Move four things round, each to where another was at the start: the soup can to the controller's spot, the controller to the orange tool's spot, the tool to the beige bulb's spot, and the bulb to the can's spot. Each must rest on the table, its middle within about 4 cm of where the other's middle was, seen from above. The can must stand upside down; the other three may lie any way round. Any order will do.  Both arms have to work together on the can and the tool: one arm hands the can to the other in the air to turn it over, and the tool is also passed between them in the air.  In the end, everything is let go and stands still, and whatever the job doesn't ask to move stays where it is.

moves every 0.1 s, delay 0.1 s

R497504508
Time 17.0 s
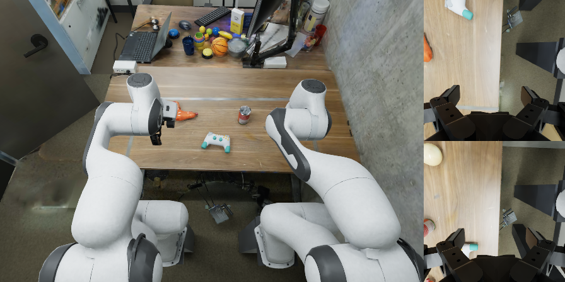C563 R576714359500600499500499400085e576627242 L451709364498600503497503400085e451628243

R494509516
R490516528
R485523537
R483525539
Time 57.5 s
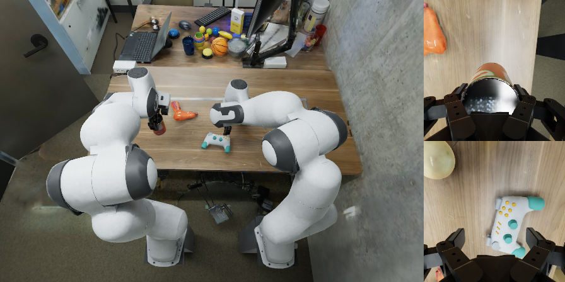C563 R520763403488599499499499400085e561630316 L439735394499600500496500400062e445619287

R493494481502512502500
R495494483502511501500
R496493485502510501500
R496493486502509501500
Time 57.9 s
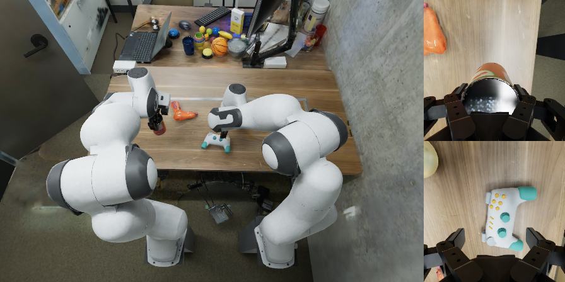C563 R517763400486599500491498400085e561629315 L439735394499600500496500400062e445619287

R495493486502508501500
R496494486502508501500
R497494488502507501500
R499493490502506501500
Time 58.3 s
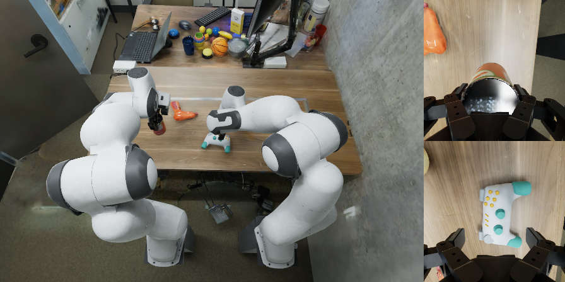C563 R515763397485599500485498401085e561629314 L439735394499600500496500400062e445619287

R501493492502504500500
R502492494502504500500
R502492494502503500500
R502492494502503500500
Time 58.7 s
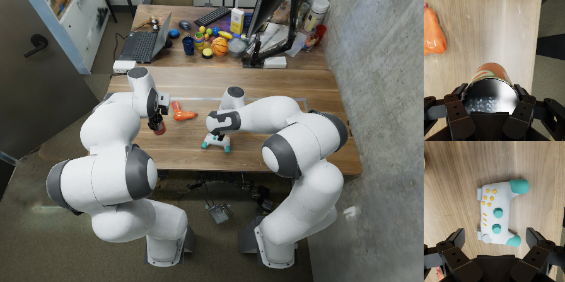C563 R515763397485599500484498401085e561628313 L439735394499600500496500400062e445619287

R502493494502502500500
R502495495
R503497497
R503500500
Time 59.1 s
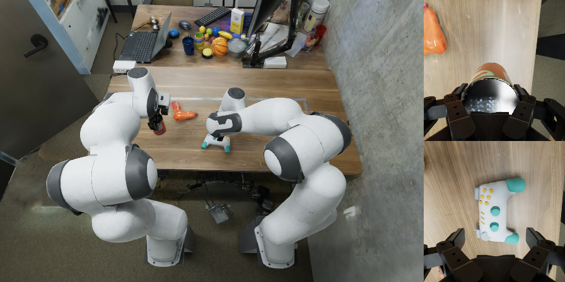C563 R515761395485599502482499402085e561627311 L439735394499600500496500400062e445619287

R503502502
R502503503
R501502503
R499502503
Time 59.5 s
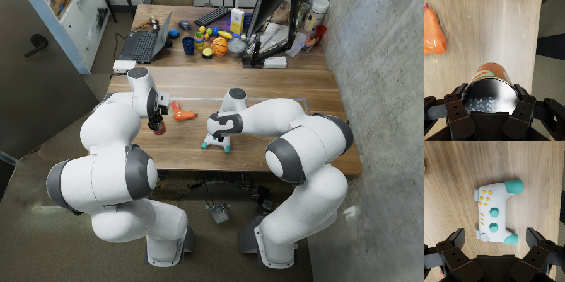C563 R516761395485599502481500402085e562627310 L439735394499600500496500400062e445619287

R499502502
R498502502
R499502502
R499502502
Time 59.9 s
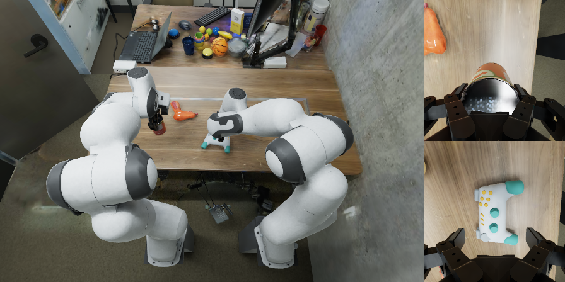C563 R516761395485599503482500402085e562627310 L439735394499600500496500400062e445619287

R499502502
R499502502
R499502502
R499502502
R499502503
R499501503
R499500503
hold
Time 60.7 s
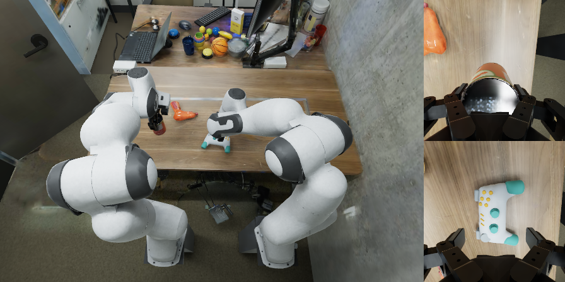C563 R515762395485599502482500402085e562627311 L439735394499600500496500400062e445619287

hold
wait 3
R499507501
R498514503
R495529505
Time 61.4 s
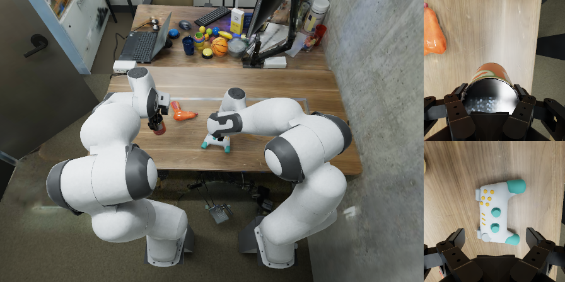C563 R515762396485599502482500402085e561628313 L439735394499600500496500400062e445619287

R493540507
R493535506
R491535505
R491530504
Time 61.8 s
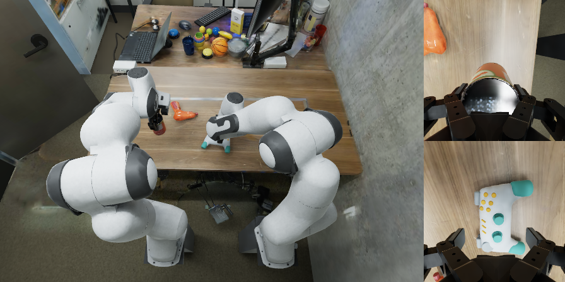C563 R515773397486599502481499402085e559632319 L439735394499600500496500400062e445619287

R491526503
R492523502
R493516502
R494513501
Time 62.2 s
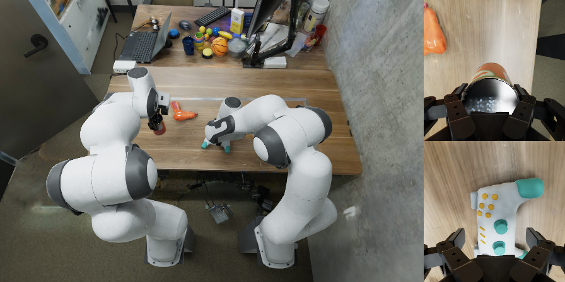C563 R513780397486599502481499402085e556636324 L439735394499600500496500400062e445619287

R495510501
R495509500
R495509500
R496509500
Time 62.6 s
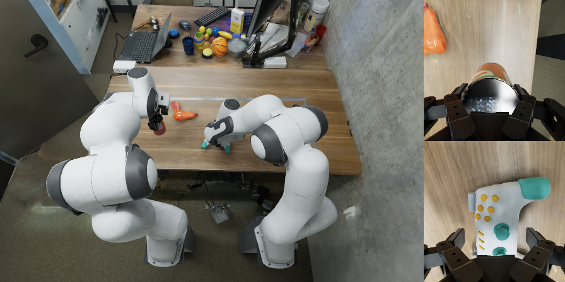C563 R513783397486599502481499402085e556638326 L439735394499600500496500400062e445619287

R496507500
R496506500
R496506500
R496504500
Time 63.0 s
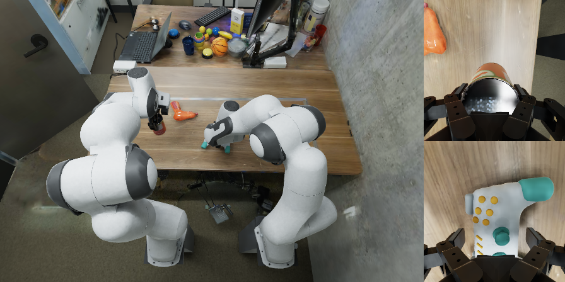C563 R513785397486599502481499402085e555639328 L439735394499600500496500400062e445619287

R496502500
R496501500
R496500501
R497500501
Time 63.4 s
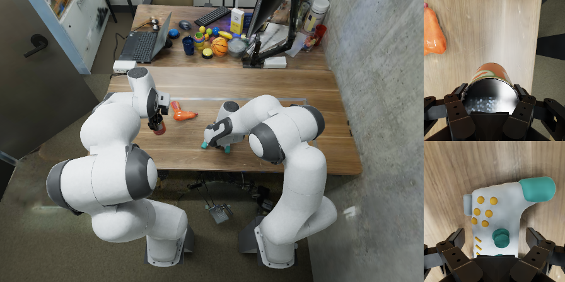C563 R513786397486599502481499402085e555640328 L439735394499600500496500400062e445619287

R497500500
R497500500
R498500500
hold
R499500500500500500460
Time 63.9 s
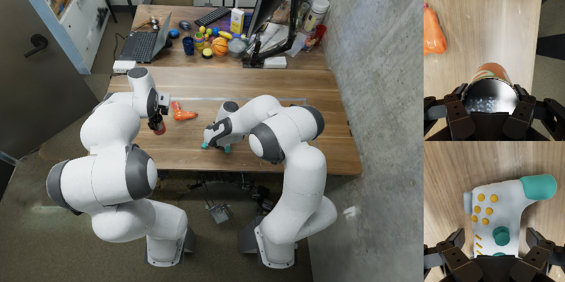C563 R512786397486599502481500402085e555640328 L439735394499600500496500400062e445619287

R500500500500500500460
R500500500500500500460
R501500500500500500460
R503498500500500500460
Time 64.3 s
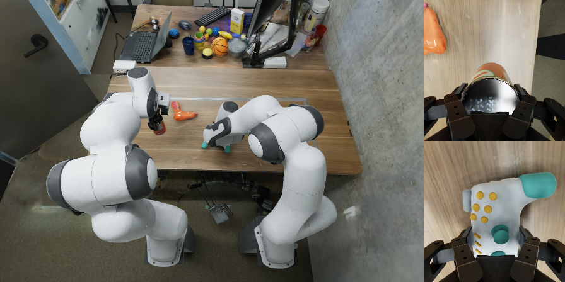C563 R511786397485599502482500402059e554640328 L439735394499600500496500400062e445619287

R503497500500501500460
R503498500500501500460
R503498500
R503498500
R503498500
R503498500
R503498500
R503498500
R502498500
R502498500
R502498500
R502498499
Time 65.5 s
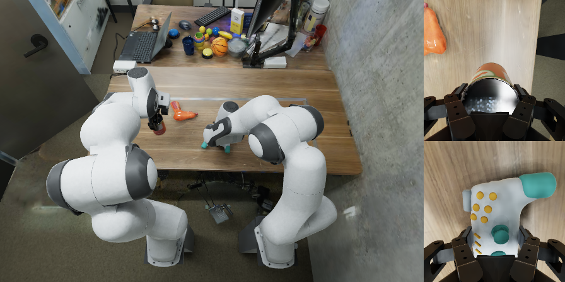C563 R512786397485599502481500402059e554640328 L439735394499600500496500400062e445619287

R501498499
R500498498
R500498498
R500498498
R500498498
R500498498
R500498498
R500498498
R500498498
R500498498
R500498498
R500498499
R499498500
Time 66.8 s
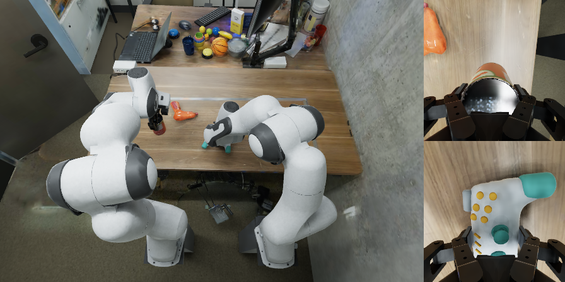C563 R512786397485599502481500402059e555639328 L439735394499600500496500400062e445619287

hold
hold
hold
hold
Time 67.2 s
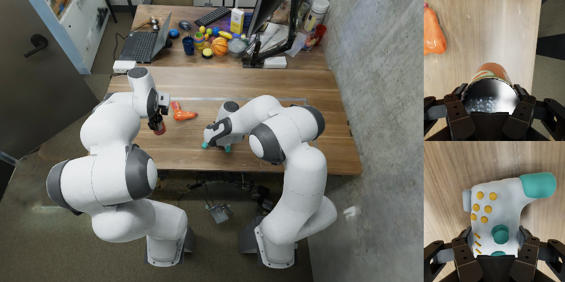C563 R512785397485599503481500402059e555638327 L439735394499600500496500400062e445619287

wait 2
R500490500
R500480500
R502466501
R504455501
R506453501
R515454502 L507502501
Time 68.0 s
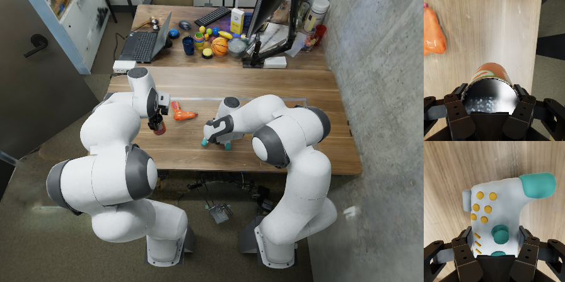C563 R511777398484599502482499402059e557635323 L439735394499600500496500400062e445619287

R523457503500503499490 L514503501
R529460505500503498490 L521505501
R538467508500504498490 L533507501
R543474510501504498490 L542510501
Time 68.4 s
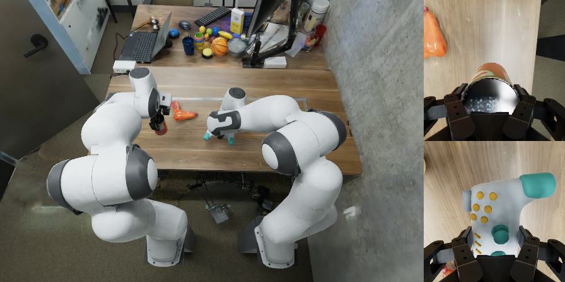C563 R518762399484599502479499402059e562629314 L443735394500600500495500400062e446619287

R546479511501504498490 L547511501
R547485512501503499490 L550513501
R547489512500502499490 L550514502
R546491513500501499490 L550515503
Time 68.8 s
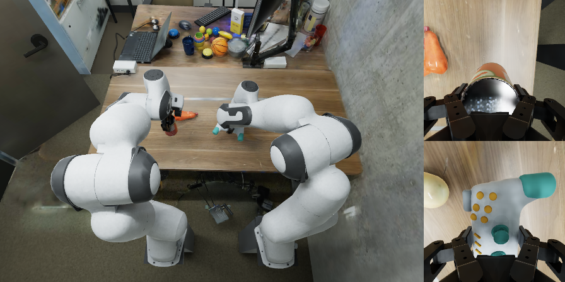C563 R529757402485599503473499404059e566626310 L455737393500600501494501400062e447619287

R534494510 L537514504
R533493511501500499490 L537515505499497501490
R534492512501501500490 L538516505498497501490
R538491514501501500490 L544517505499497501490
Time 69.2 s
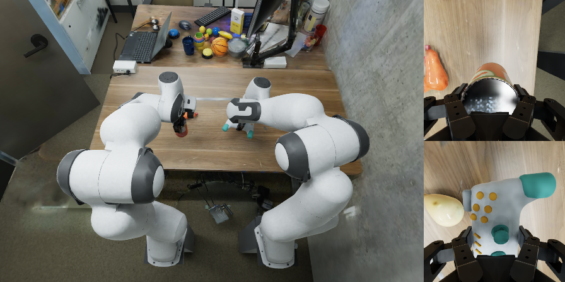C563 R542755405486599504469499405059e569625309 L468739393501600501495501400062e450619289

R532492512 L537515506
R534491513500501500490 L540515507
R535490515500502500490 L542515508
R538489518 L547515509
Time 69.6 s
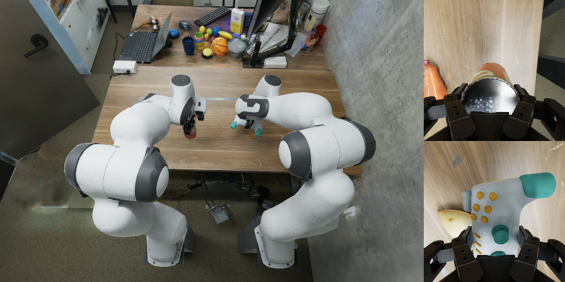C563 R553753407486599504466499406059e571625308 L479742392500600501495501400062e453620292

R530490517501501500490 L539513510
R533490518501501500490 L541515510
R534491518500501500490 L543516510
R539490519500501500490 L548518510
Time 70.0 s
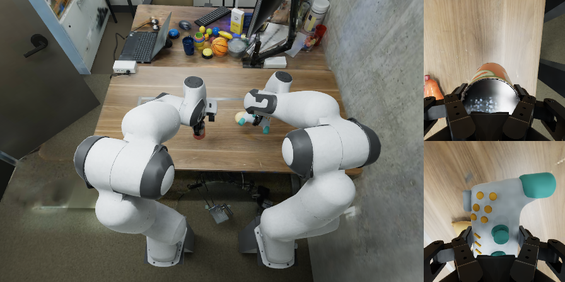C563 R562751410486599505463500407059e573625308 L489744392500600501495501400062e455620295

R532492517 L540516509
R527493517500500500490 L540523509
R522495515 L538530508
R520496515500500500490 L540537508
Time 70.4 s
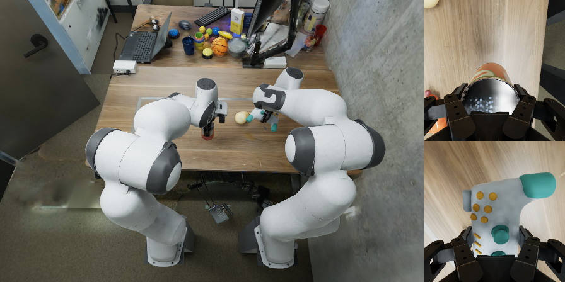C563 R573748412486599505460499409059e575625308 L501748392500600501495501400062e460622300

R515498514 L533532507
R511500513 L526537507
R506502511 L519539508
R503503511 L515539508
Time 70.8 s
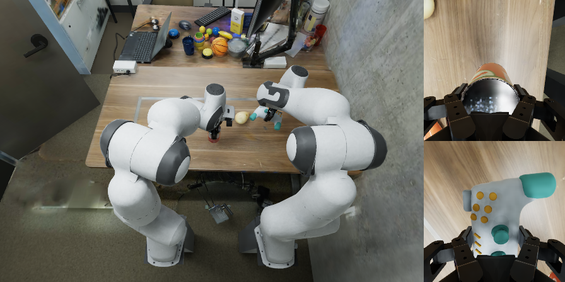C563 R576747413486599506458500409059e576625308 L508756392500600501495501400062e464625307

R502503511 L514537506
R502503511 L514533505
R502503510 L513525505
R502504508 L512521505
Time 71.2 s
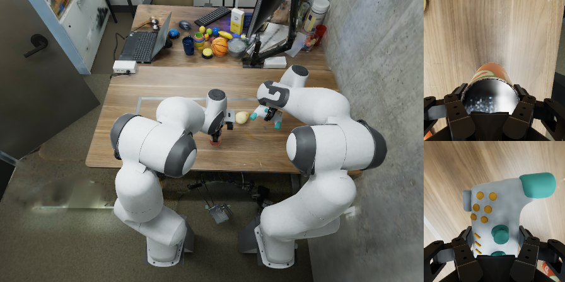C563 R576747415486599506460500409059e576625309 L509765393500600501495501400062e467627312

R501504506 L510518505
R499503503 L509517504
R498501501 L509518504
R497499499 L509519503
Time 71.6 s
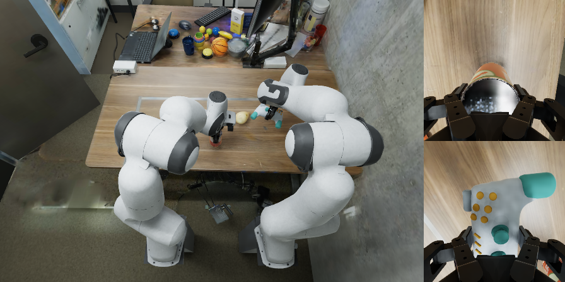C563 R577749416487599505460499408059e576626312 L509767393500600501495501400062e469629314

R498497498 L509519503
R499497498 L509518503
R500497498 L509515503
R500497498 L509513503
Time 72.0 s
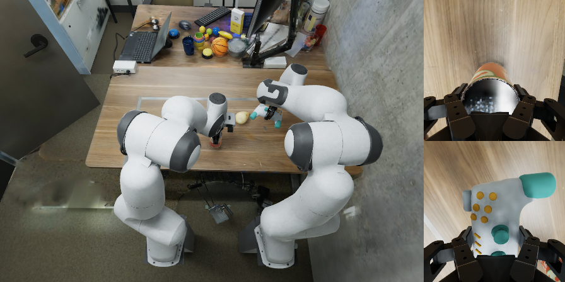C563 R577749417487599505460499408059e576626312 L509770393500600501495501400062e470629316

R500497498 L509510504
R500497498 L509509504
R500497498 L509509503
R500498498 L509509503
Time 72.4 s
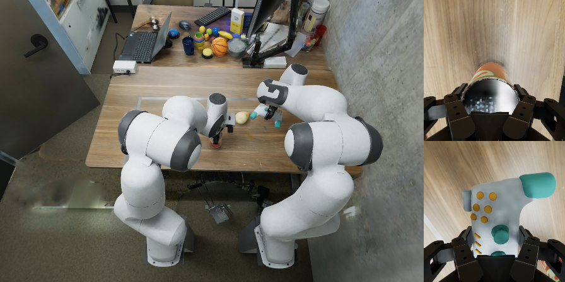C563 R577748417486599505460499408059e576626312 L509770393500600501495501400062e470630316

R500498498 L508509502
R500499497 L505507502
R500500497 L502504502
R500501497
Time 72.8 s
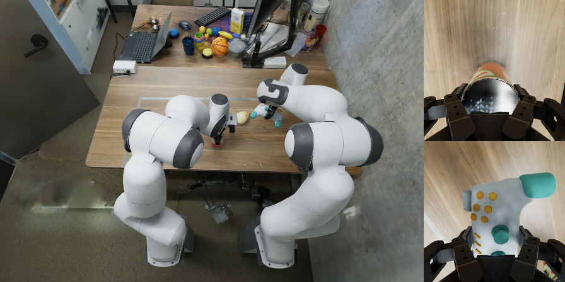C563 R577748417486599506460500408059e576626311 L512773394500600500497500400062e471631318

R500501497 L499498500
R500501497 L498497499
R500501498 L498497499
L498497499
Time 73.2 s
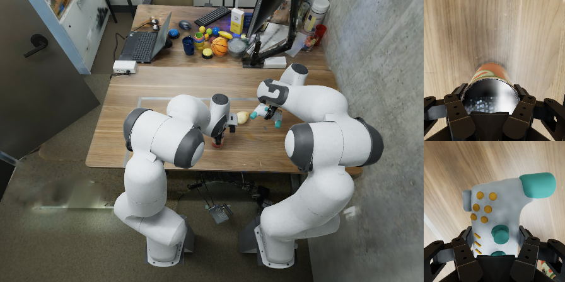C563 R577748416486599505460499408059e576626311 L512773394500600500497500400062e472632319

L498497499
L498497499
L498497499
L498497499
L498497499
L498497499
L498498498
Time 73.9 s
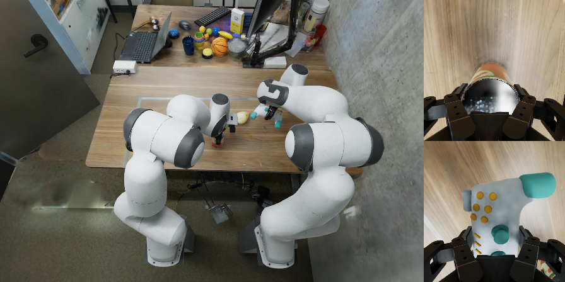C563 R576748416486599505460499408059e576626311 L512773394500600500497500400062e472632319

L497499498
L497500497
L497500497
L497500497
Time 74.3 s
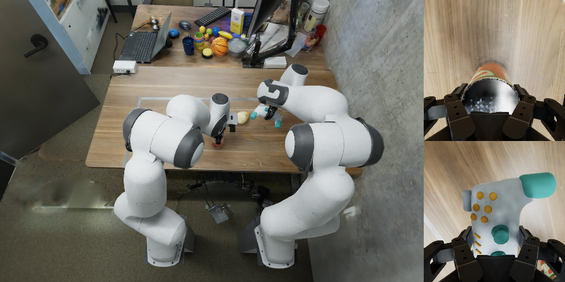C563 R577748416486599505460499408059e576626311 L512773394500600500497500400062e472632319

L498500498
hold
hold
L500500501500501500522
